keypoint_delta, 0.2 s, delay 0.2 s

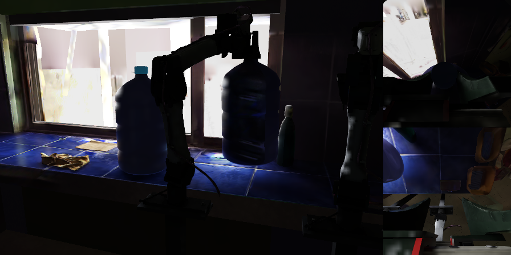R 556 148 1005, 16 87 46, 95 -1 -30, 87. L 238 -20 1229, 65 0 76, 76 0 -65, 57. Camera 475, 0 22 98, 100 0 0

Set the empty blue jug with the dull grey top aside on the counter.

R500500500500500500500500500 L539527483487517503556518457
